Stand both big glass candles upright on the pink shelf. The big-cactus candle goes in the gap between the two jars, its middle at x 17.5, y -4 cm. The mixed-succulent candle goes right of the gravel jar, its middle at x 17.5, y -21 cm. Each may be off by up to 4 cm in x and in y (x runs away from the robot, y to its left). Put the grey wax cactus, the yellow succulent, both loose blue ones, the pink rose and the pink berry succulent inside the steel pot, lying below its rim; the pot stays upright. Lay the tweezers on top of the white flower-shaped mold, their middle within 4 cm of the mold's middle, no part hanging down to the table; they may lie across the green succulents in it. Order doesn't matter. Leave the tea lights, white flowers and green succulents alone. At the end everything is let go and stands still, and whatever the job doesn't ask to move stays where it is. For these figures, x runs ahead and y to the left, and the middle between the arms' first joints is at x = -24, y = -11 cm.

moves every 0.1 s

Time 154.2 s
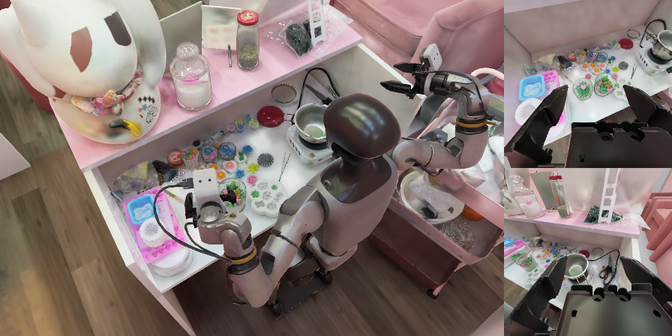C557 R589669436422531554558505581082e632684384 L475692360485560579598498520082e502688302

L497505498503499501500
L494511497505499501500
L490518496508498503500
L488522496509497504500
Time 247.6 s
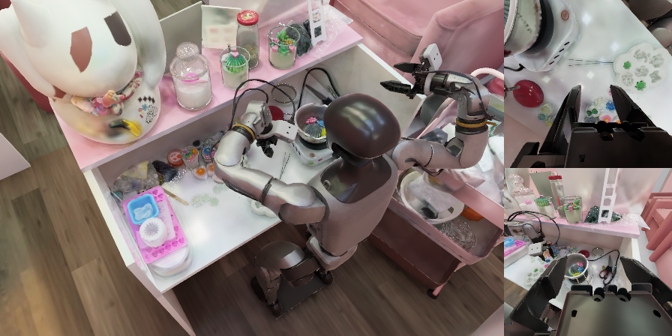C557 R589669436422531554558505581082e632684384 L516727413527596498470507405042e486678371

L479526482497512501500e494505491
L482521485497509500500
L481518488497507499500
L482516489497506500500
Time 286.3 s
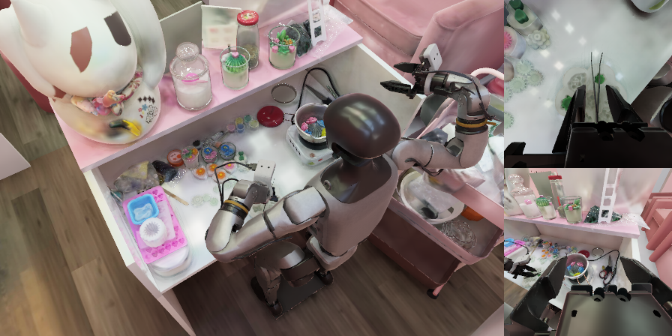C557 R589669436422531554558505581082e632684384 L513743388520585548597491476029e484697329

hold
hold
hold
L500492499
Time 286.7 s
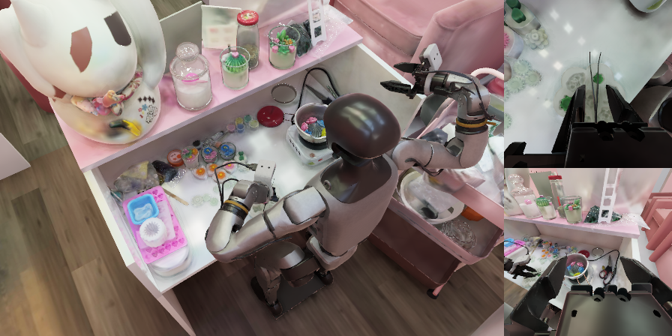C557 R589669436422531554558505581082e632684384 L513743388521585548596490476029e484696329

L500485500
L501463500
L501449499501501498500
L504460496498500498500
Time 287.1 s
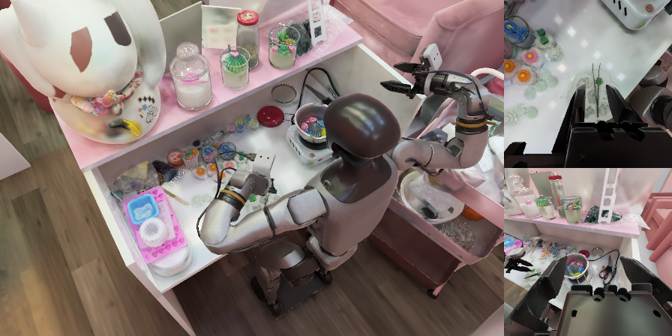C557 R589669436422531554558505581082e632684384 L510730389517584551597496474029e481685330

L507484496497498497500e502449499
L516505493494499492500e500485504
L509511490492497494500
L505510490493497495500
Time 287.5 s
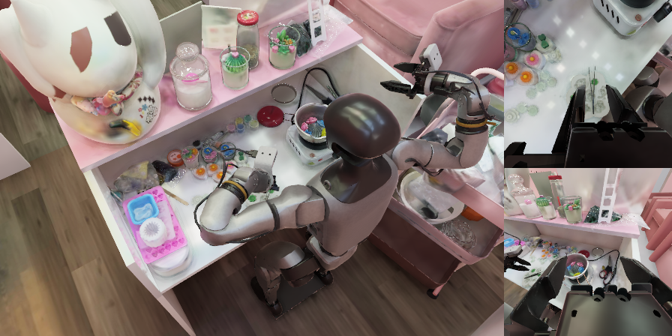C557 R589669436422531554558505581082e632684384 L512727388520584550596493474029e482673330

L502503496497498498500e500504498
L502503497497498498500e500507497
L501501498e500508497
Le500508497
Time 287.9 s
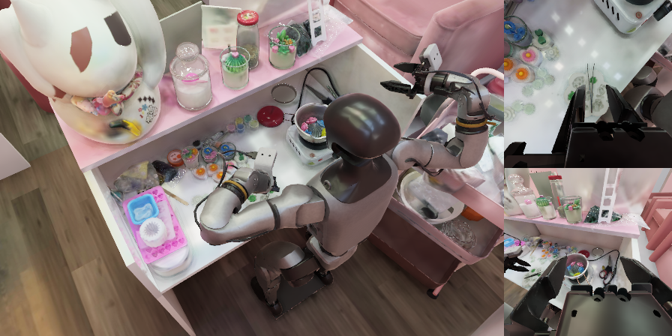C557 R589669436422531554558505581082e632684384 L513728387521585548596490475029e482672330

Le500508497
Le500508497
Le500508497
L495502495500502501500
L491505489501504501500
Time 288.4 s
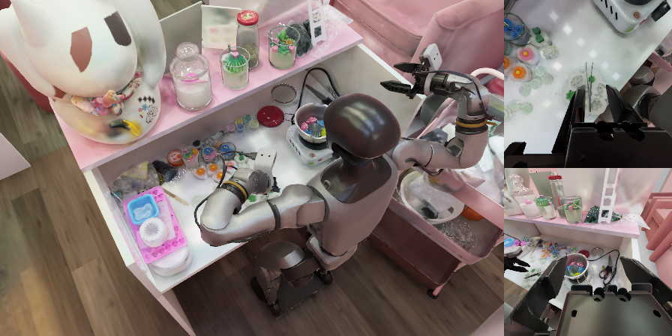C557 R589669436422531554558505581082e632684384 L513728387522585548596489475029e482672330

L483510483502508504500
L481513479503512504500
L479515476504513505500
L479516473504514506500
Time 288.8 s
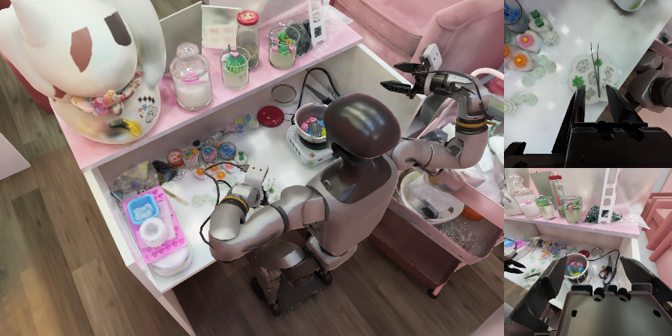C557 R589669436422531554558505581082e632684384 L506733378525585547594492466029e488668320

L480517473504513506500
L482519473503513505500
L486522477502511504500
L490524480502510503500
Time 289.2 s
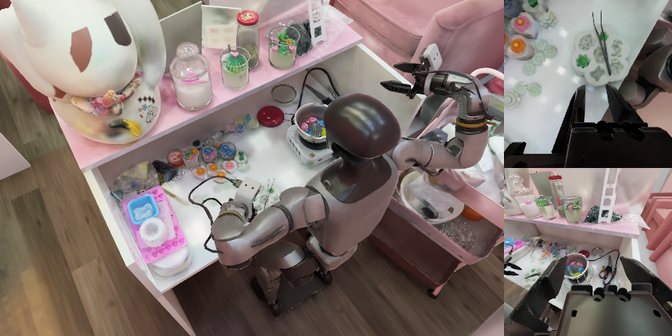C557 R589669436422531554558505581082e632684384 L500739370526584548590497456029e491666317

L494525487501506502500
L498525492500503501500
L501521498
L502517500
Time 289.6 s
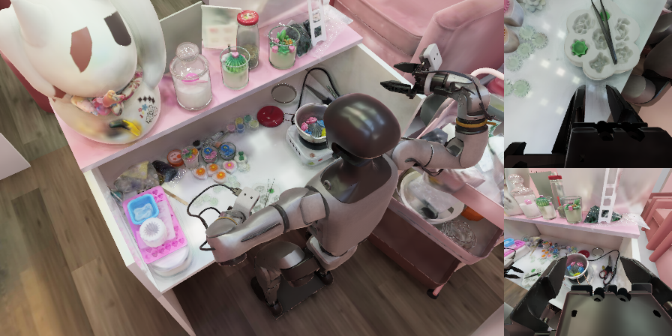C557 R589669436422531554558505581082e632684384 L500747368528583548588498452029e487670320

L504511504
L505507505
L504504503
L506501505
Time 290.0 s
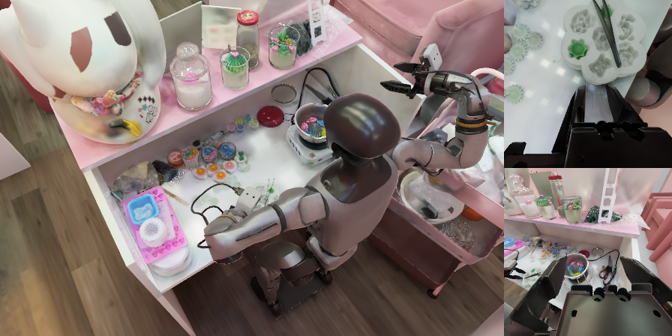C557 R589669436422531554558505581082e632684384 L500749370527584547587499451029e486673321

L506500506
L507500506
L505499505
L506498506
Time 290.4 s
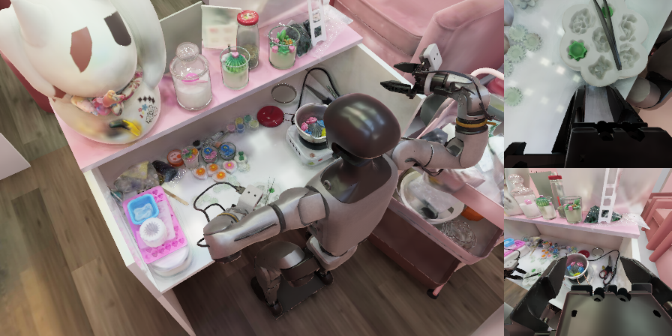C557 R589669436422531554558505581082e632684384 L501750371526585546588498452029e485674322

L507498508
L508498509
L508498509
L505498505
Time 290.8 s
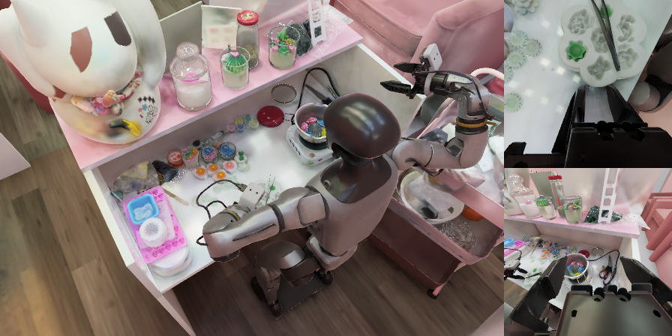C557 R589669436422531554558505581082e632684384 L502750373526585546588498452029e484674323

L504499503
L504498503
L503498503
L503498503
L504498503
L504498503
L504499503
L503499503
L503498503
L500497498
L497495493
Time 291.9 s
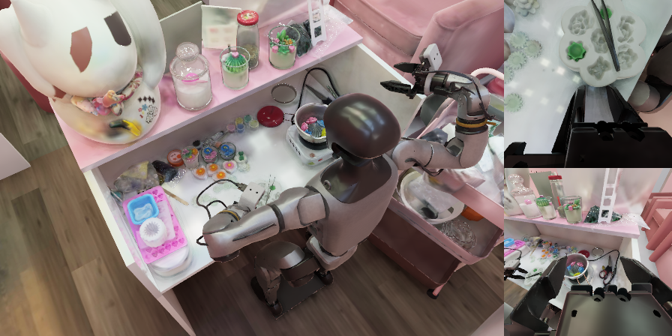C557 R589669436422531554558505581082e632684384 L503749373526585546588498452029e484674323

L494487488
L492482484
L494473487
L497466493501503499500
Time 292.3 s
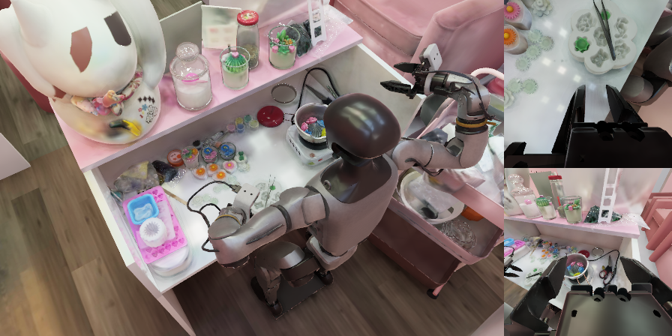C557 R589669436422531554558505581082e632684384 L498742368525585547588499453029e490667318

L500476498
L503490499
L505499500
L502500500
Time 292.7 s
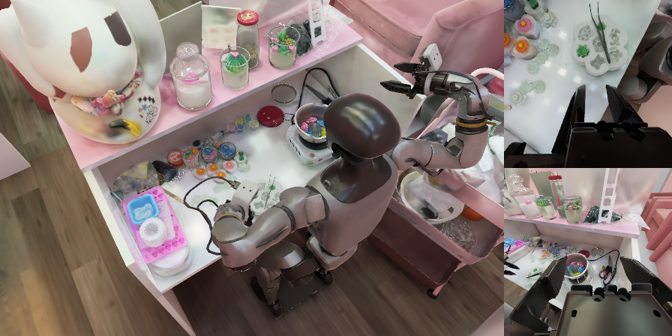C557 R589669436422531554558505581082e632684384 L498737368527584547588499452029e493664316

L502500500
hold
hold
hold
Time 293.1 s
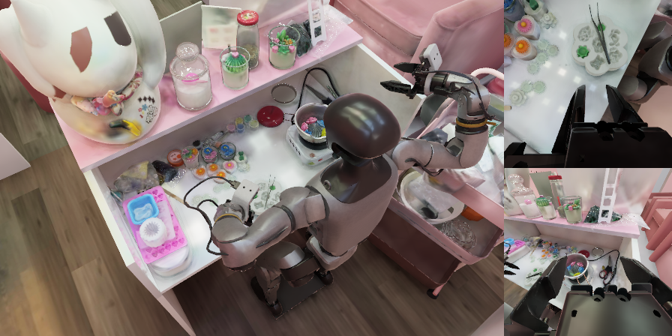C557 R589669436422531554558505581082e632684384 L498737368527584548588499452029e493664316

hold
hold
hold
hold
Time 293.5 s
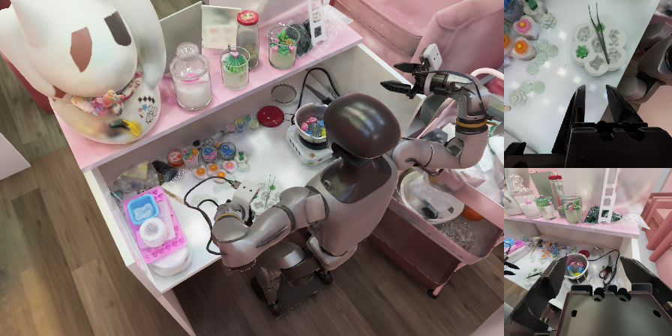C557 R589669436422531554558505581082e632684384 L499737368527584547587499452029e493664316

hold
hold
hold
hold
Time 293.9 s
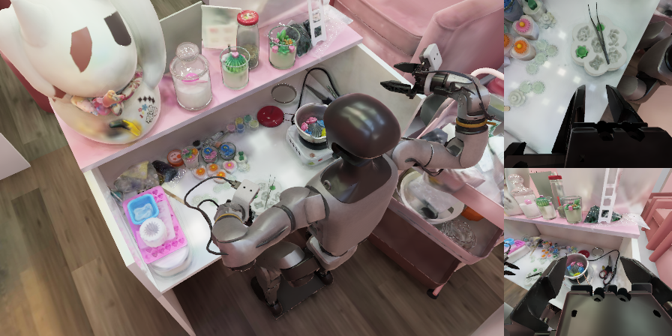C557 R589669436422531554558505581082e632684384 L499737368527584547587499451029e493664316

done
